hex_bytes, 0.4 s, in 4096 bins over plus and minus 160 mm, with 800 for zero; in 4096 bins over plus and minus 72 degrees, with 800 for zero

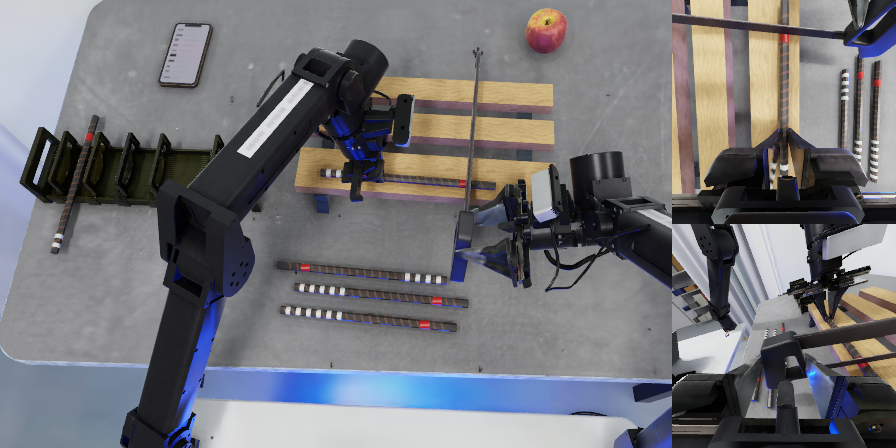R 114 745 311, -95 31 6, 15 30 94, 56. L -5 779 435, 29 95 -6, -14 -2 -99, 12. Camera 863, -8 91 41, 100 9 0

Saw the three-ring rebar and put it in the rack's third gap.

62633989A7FB7FB7F9D3E800800800800800800FFF
